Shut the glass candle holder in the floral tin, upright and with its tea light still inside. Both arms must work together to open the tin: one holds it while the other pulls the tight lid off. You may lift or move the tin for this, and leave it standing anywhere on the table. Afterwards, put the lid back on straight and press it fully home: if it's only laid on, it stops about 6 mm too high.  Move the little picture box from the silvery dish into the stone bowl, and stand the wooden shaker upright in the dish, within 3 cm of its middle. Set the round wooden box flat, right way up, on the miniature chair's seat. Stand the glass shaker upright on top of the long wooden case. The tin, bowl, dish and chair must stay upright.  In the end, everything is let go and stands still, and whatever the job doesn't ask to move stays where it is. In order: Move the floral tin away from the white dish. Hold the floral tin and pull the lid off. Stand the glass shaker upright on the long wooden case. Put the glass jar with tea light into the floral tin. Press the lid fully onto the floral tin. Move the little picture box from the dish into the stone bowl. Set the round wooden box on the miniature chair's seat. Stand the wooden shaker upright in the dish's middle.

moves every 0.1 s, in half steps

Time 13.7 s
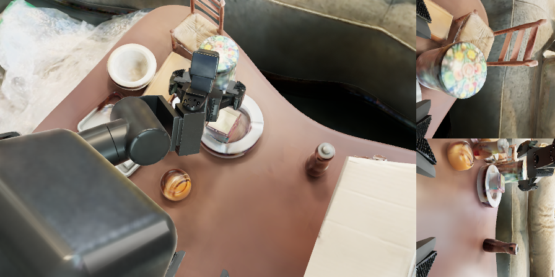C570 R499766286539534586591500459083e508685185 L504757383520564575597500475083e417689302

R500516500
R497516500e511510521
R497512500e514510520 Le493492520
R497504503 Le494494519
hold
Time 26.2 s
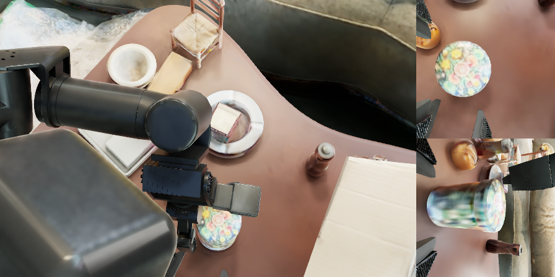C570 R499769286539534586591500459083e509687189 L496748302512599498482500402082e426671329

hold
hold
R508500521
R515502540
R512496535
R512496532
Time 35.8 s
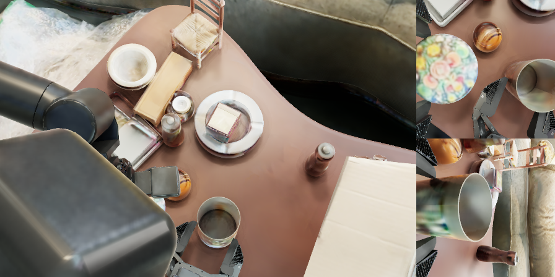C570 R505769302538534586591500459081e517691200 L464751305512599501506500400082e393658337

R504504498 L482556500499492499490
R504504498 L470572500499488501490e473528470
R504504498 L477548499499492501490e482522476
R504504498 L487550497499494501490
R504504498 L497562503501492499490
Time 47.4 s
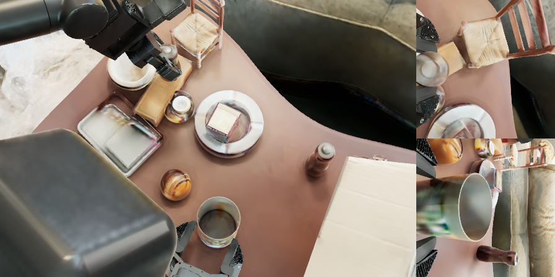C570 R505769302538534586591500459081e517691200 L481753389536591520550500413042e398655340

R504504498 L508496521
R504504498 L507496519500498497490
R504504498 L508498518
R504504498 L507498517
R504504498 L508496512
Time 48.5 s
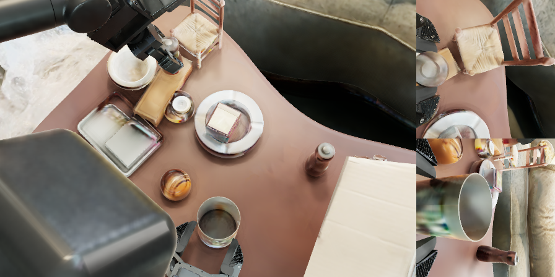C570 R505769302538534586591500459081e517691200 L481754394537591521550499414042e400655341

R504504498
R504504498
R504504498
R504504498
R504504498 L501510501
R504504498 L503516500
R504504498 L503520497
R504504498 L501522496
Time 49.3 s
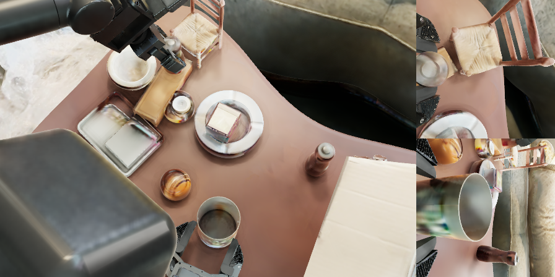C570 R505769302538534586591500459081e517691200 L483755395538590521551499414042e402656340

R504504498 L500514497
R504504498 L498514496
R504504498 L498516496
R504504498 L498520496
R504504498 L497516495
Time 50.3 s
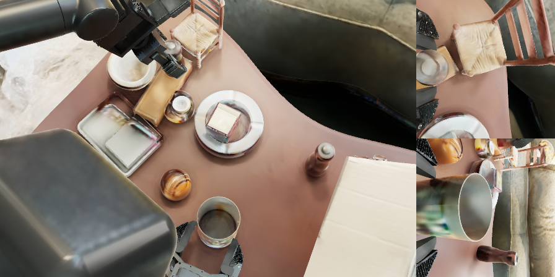C570 R505769302538534586591500459081e517691200 L483759394537591521551500414054e404657340

R504504498 L499502499500500500507
R504504498
R504504498
R504504498
R504504498
R504504498
R504504498
R504504498
R504504498
R504504498
R504504498
R504504498
R504504498
R504504498 L479488487
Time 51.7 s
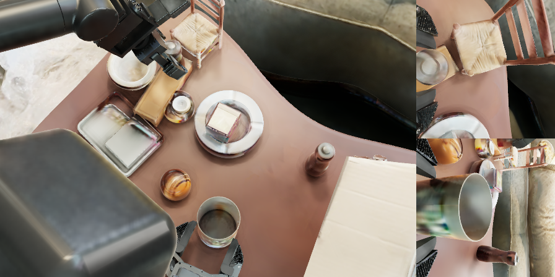C570 R505769302538534586591500459081e517691200 L483759394537590522551500414058e404658340

R504504498 L459478474
R504504498 L446472465499504501500
R504504498 L447470458499506501500
R504504498 L460472464500506503500
R504504498 L483482458500518508500
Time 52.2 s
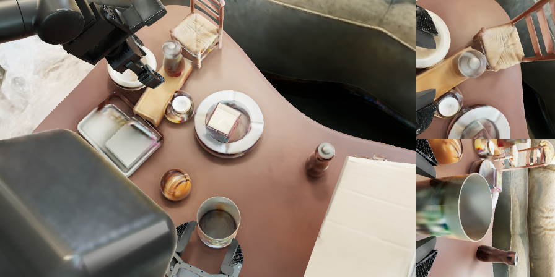C570 R505769302538534586591500459081e517691200 L471753385535592520547501412058e389653338

R504504498 L510486450499532513500
R504504498 L527488449501538514508
R504504498 L533490454501538514508
R504504498 L534492453499538516506
R504504498 L534492455501536517500
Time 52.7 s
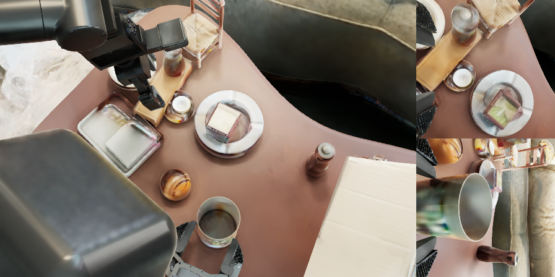C570 R505769302538534586591500459081e517691200 L475751372527596509517504402065e395650342

R504504498 L534492455502536515511e549498514
R504504498 L533494454501538514511e549496511
R504504498 L530502463501538514509
R504504498 L528506474501538517505
R504504498 L522520493501536517500
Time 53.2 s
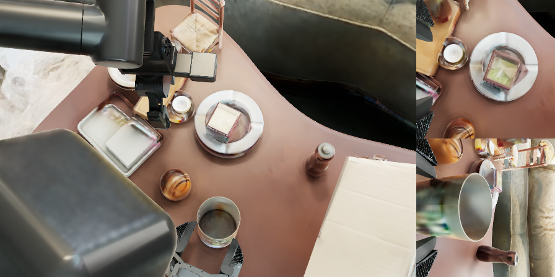C570 R505769302538534586591500459081e517691200 L482751363516599502487504401076e407649345

R504504498 L519530509502536515500
R504504498 L508540524502532515500
R504504498 L507538528502526513500
R504504498 L503532530502520510500
R504504498 L503524521502516507500
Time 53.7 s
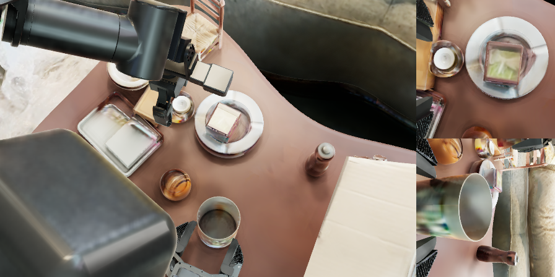C570 R505769302538534586591500459081e517691200 L485761367504600499461501408076e421647345

R504504498 L502520518502512504500
R504504498 L504516514500510503500
R504504498 L502512513502508504500
R504502498 L502512510502506504500
R504504498 L505512510500506503500
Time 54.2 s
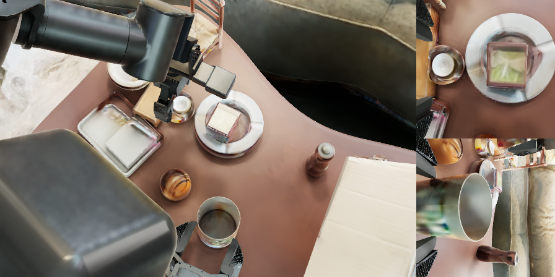C570 R505769302538534586591500459081e517691200 L485764370501600500454500411076e426648344

R504504498 L503512511500506503500
R504504498 L500512508500508503500
R504504498 L502508504
R504504498
R504504498
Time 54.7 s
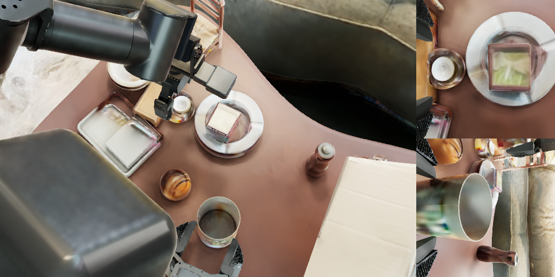C570 R505769302538534586591500459081e517691200 L485766372500600500451500413076e428649344

R504502498
R504504498
R504504498
R504504498
R504504498
R504504498 L501516499
R504504498 L503528497
R504502498 L501526496
R504502498 L501522499
R504504498 L501520501
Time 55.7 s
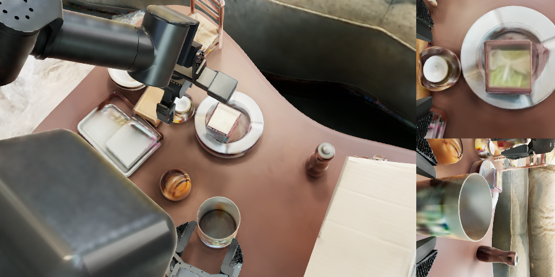C570 R505769302538534586591500459081e517691200 L486771371500600500451500413076e430652342

R504504498 L501518499
R504504498 L501514499
R504504498 L501512501
R504502498 L501514501
R504502498 L500516500
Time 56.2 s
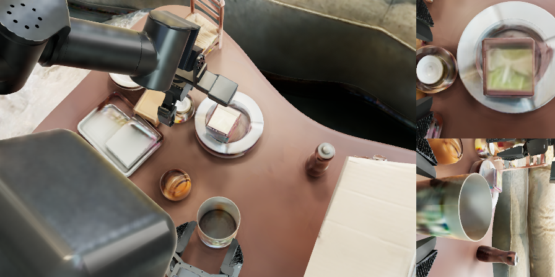C570 R505769302538534586591500459081e517691200 L486775371500600500451500413076e432654340

R503504500 L499512499
R504504498 L500506500500500500464
R504504498 L501502501500500500464
R504502498 L500500500500500500468
R504502498 L500500500500500500483
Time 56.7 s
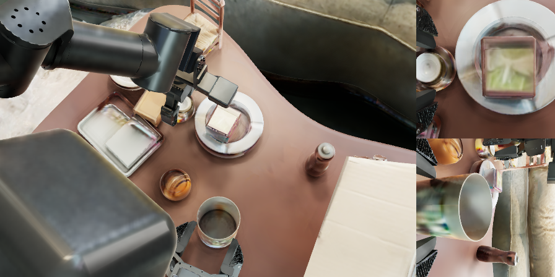C570 R505769302538534586591500459081e518691200 L486776371500600499451500413058e433655339

R504504498 L500500500500500500484
R504504498 L499500501500498500484
R504502498 L499500501500498500484
R504502498
R504504498
R504504498
R504502498
R504502498
R503504500
R504504498
R504504498
R504482498498500496490 L500474500
R504460498498498490490 L500450500
R501456501497496476490 L503430497497498497490
R496462510498492469490 L502426491493492493490
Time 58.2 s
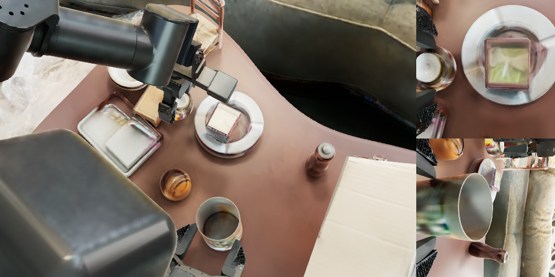C570 R506765300540532586591487462081e521690197 L485767369500600497453498412058e428651343

R499472510495490466490 L499450477484482488490
R506474508495492463490 L497472468478476486490
R503472511497492465490 L492486461476474484490
R501472511497490465490 L490488457476474484490
R503472508497490465490 L492486458475472483490
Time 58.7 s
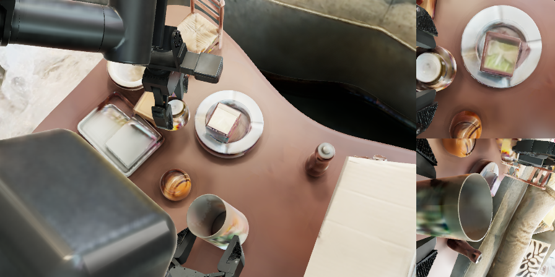C570 R506762300542526587586458471081e524690197 L484762361513597482470486406058e416648345

R503472508497492465490 L492486458474472485490
R502474510497492465490 L492486458474472485490
R501472511495492463490 L495486458475474483490e441520485
R502474510495492463490 L493486459476474484490e439522481
R500472508497490465490 L493486456475472483490
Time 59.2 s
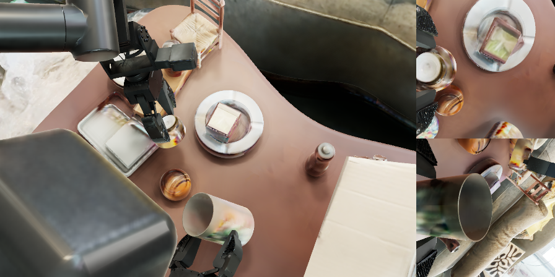C570 R507757301542518589569431481081e525689197 L481759351532589466490468406058e402652342

R500474508497490465490 L493484456475472483490
R500474508497490465490 L491486459476472484490
R500472508497492465490 L492486458475472486490
R500474508495492463490 L492486458474474485490
R500474508495490463490 L492486458475474483490
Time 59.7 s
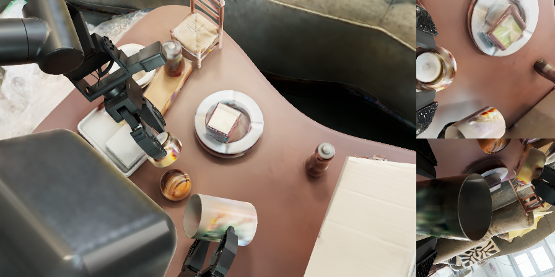C570 R508753301539510591541409492081e526690198 L479755339554573458508446416058e388655336

R499474510497490465490 L491486459475472483490
R499474510497490465490 L490486457474472485490
R500476508494490465490 L489488458475472486490
R498476509497492470490 L489486458476474484490
R498478509499492475490 L488486457476474484490
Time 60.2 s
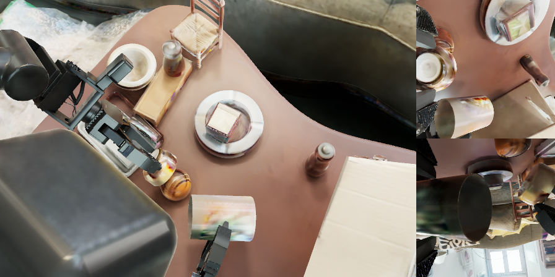C570 R508749301535505594515401500081e528690200 L477752330572557459518429432058e377657330

R496486507499494486490 L489488455474472485490
R498490506 L489488455474472485490
R498492506 L489488455474474485490
R499490507 L488486457475474486490
R499490507 L488486457475472486490
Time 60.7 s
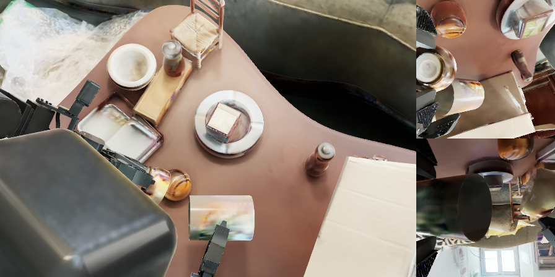C570 R508748301533504594508400502081e528690201 L474749319588536470521412457058e368659321

R499490507 L489486455475472483490
R499494504 L487488454475474483490
R499496504 L487488454475474486490
L489488452474474485490e479516454
L489486452474474485490e482518451
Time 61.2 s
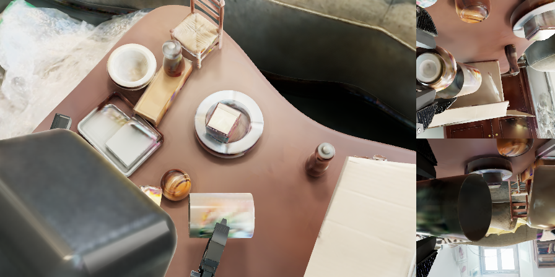C570 R508747302533503594508400501081e529690201 L471746309597519486516403482058e363661312

L496488459475472486490
L503488463478476486490
L507490471485484490490
L513494485491492495490
L518496495497496497490
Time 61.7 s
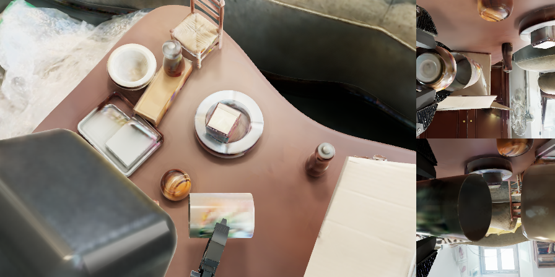C570 R508747302533503594508400501081e529690201 L471745302599511499511401498058e361665304

L523494499
L520494499498498496490
L518494500
L518494500
L517496502500498497490
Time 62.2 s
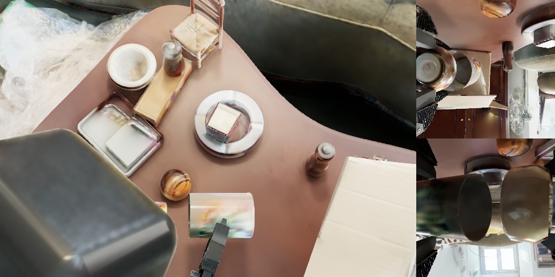C570 R508747302533503594508400501081e529690201 L475745301600509500509400500058e363667304

L514494502
L509494502
L504496504
L506496502
L506496502
L503496503
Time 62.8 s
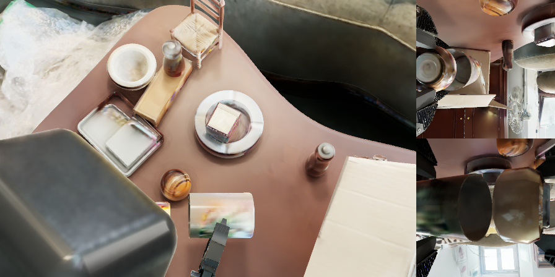C570 R508747302533503594508400501081e529690201 L476745301600509501509400500058e364668303

L501496501
L501498501
hold
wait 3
L517506499
L534510501
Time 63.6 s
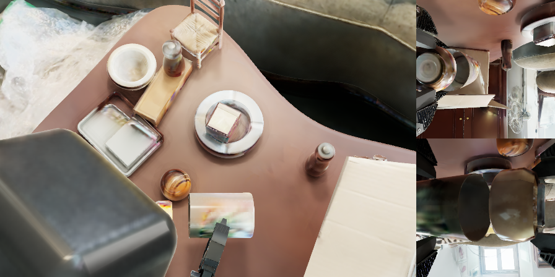C570 R508747302533503595508400501081e529690201 L478745302600508501508400500058e364669303

L541508499
L535506499
L520504499
L517502499
L517504499
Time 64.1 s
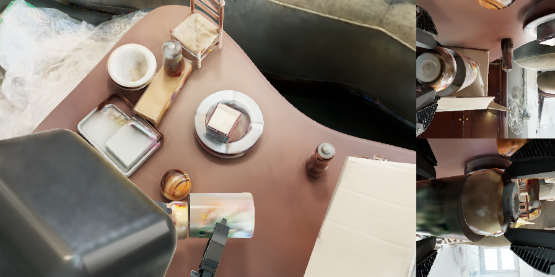C570 R508747302533503595508400501081e529690201 L484746302600508501508400500058e368673303

L520502499
L517506499
L514508499
L510508498
L504510498
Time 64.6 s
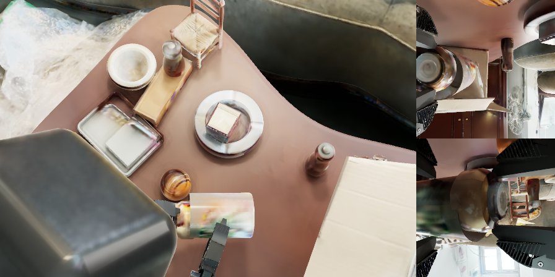C570 R508747302533503595508400501081e529690201 L488747302600508501508400500058e371675302

L500512497
L500508497
L500506497
L499506499
L497504497
L497504497
L499504499
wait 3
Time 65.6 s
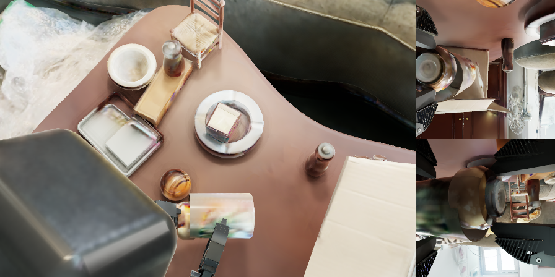C570 R508747302533504594509400501081e529690201 L489748302600507501507400500058e372676302

L499502499500500500514
L500502500500500500511
L500502500500500500509
L503496500
L503494500
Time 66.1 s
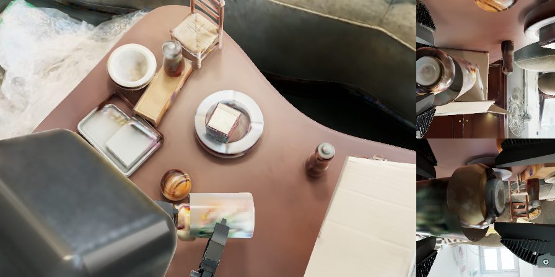C570 R508747302532503595508400501081e529690201 L488749302600508501508400500068e372676302

L503496500
L503496500
L483496498
L463496499
L456506501499500501488
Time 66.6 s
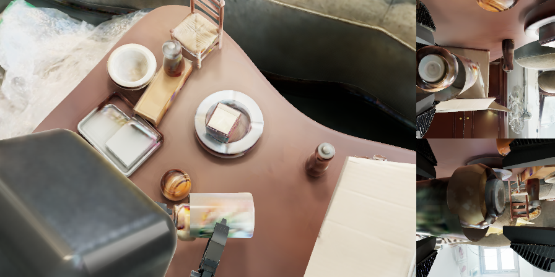C570 R508747302532503595508400501081e529690201 L485748302600507501507400500068e370675302

L463512502499498501488
L473518503500500500472
L480524504501500501477
L485526505500500503467
L490520502500500500476
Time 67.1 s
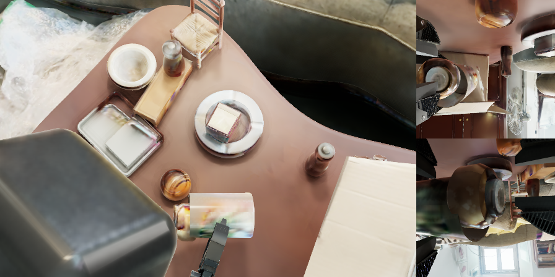C570 R508747302532503595508400501081e529690201 L479753302600508501508400500033e370675302

L501514501500500500484
L516508501500500500494
L524502500
L524504503
L523504501
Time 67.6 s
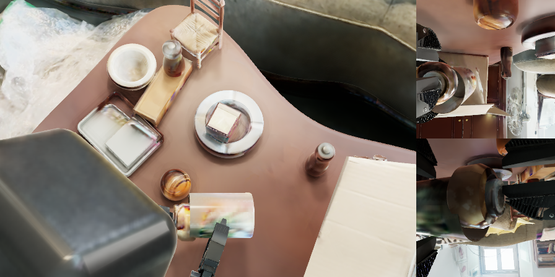C570 R508747302532503595508400501081e529690201 L483754303600508501508400500022e373677301

L523502501
L524502500
L526502501
L531502501
L536504502
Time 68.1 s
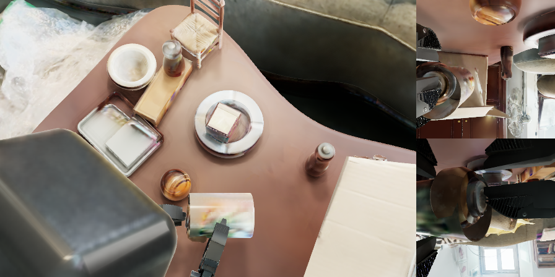C570 R508747302532503595508400501081e529690201 L490755303600508501508400500022e376679301

L538502502
L537502501
L537504501e521516489
L538504502e522516487
L537504503
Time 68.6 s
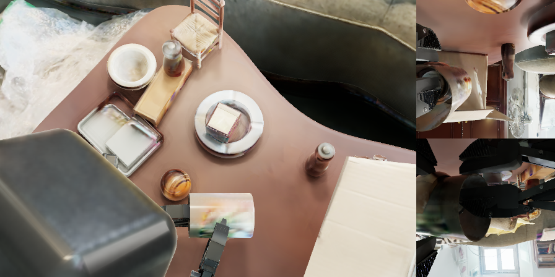C570 R508747302533503595508400501081e529690201 L499756303600508501508400500022e381683299

L536504502
L499500501
L460496502
L435500501
L439500499
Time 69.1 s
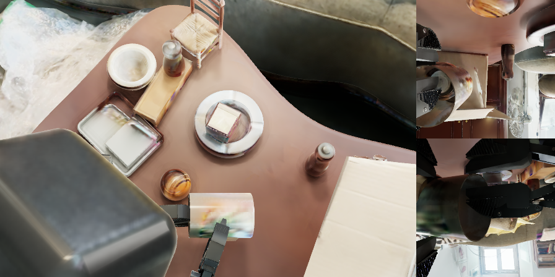C570 R508747302533503595508400501081e529690201 L494755302600507501507400500022e379682299

L452496500
L460498502
L476500503
L480500501
L480498501
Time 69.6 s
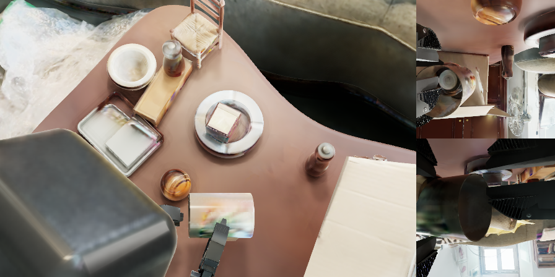C570 R508747302532503595508400501081e529690201 L487754302600507501507400500022e375679300

L479500503
L482500502
L482498502
L482500502
L482500502
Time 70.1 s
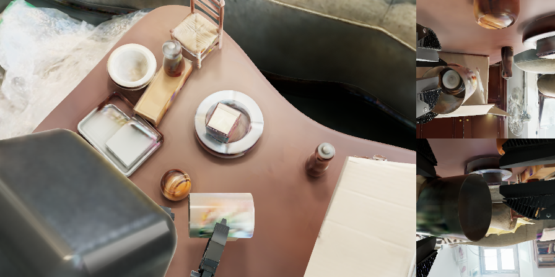C570 R508747302532503595508400501081e529690201 L483754302600507501507400500022e372677300

L487500502
L495500503
hold
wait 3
R499504499502504510490 L493504502507506507500
R499508499504506520490 L486506501512512513500
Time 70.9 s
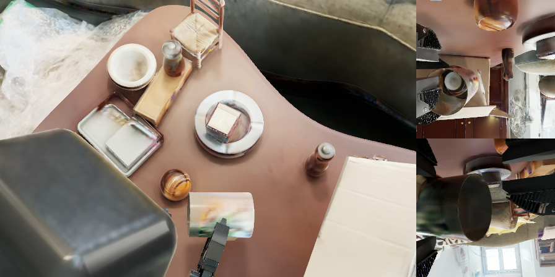C570 R507747302533504594513401499081e528690201 L481755302599511499511401497022e371675301

R500514497506508529490 L479508503518516519509
R503516497508508534490 L477508501521520521509
R503516497506510535490 L477510501523522523507
R502516494506510535490 L477508501523522523500
R501516496508510536490 L477508501523522523514
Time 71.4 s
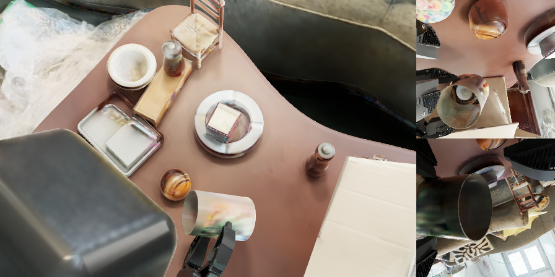C570 R507751302538509592542410491081e527690199 L475758303594532486528407475031e365667308

R501518496508510536490 L476508500523522523513
R503518497506510535490 L477510501524522524510
R501518496506508535490 L477510501523522523500
R500516497506508535490 L477508501523522523514
R501518496506510535490 L476508503523522523513
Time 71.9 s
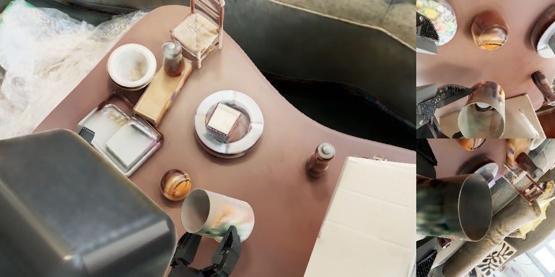C570 R506754302542515590568429481081e526689198 L469761303581555478540422451048e363660313

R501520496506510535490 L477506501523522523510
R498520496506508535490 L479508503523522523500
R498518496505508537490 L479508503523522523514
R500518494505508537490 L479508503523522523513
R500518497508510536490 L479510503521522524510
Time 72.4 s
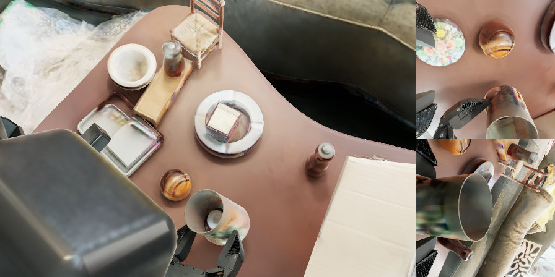C570 R506758302542523588584453472081e525689197 L463764303564573477543441432062e362656317

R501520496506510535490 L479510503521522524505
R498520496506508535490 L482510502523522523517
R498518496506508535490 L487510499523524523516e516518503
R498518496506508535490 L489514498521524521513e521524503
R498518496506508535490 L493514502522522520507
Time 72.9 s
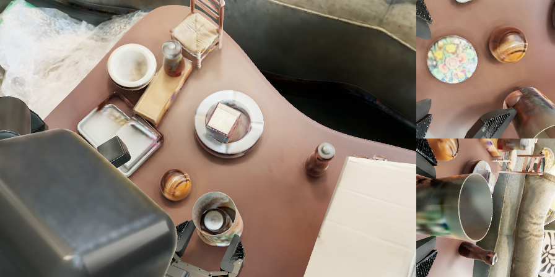C570 R505762302540531586592487462081e523690197 L457768304539591484537469413082e367659320

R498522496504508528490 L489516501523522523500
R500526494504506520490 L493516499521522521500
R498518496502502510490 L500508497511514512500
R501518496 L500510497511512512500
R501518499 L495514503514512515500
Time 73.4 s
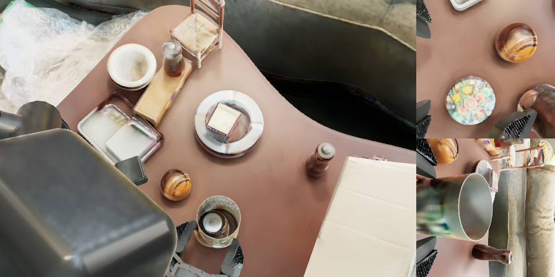C570 R505766301539534586591499459081e520690198 L454771305523597494528488405083e374664321

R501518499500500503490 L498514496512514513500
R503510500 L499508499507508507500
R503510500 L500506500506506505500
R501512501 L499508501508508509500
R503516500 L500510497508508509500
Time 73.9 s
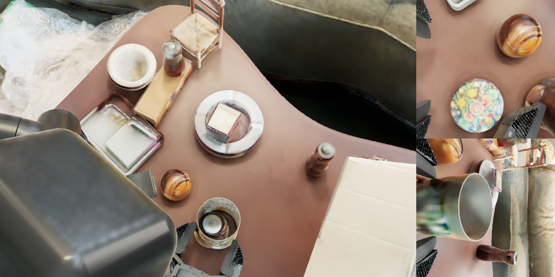C570 R505769301539534586591500459081e518691199 L454774305514599500521497402083e380668321

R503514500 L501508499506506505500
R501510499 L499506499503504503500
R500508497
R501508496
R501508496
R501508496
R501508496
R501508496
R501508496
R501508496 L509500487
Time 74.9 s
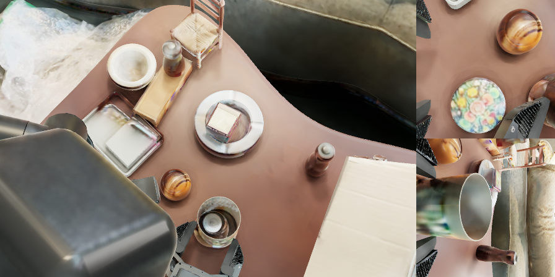C570 R505769302539533586591501459081e517691200 L454775304513599502519500402083e382670321

R501508496 L520500472500498500500
R501508496 L529498456
R501508496 L526500456499496501500
R501508496 L522500463
R501508496 L517500469
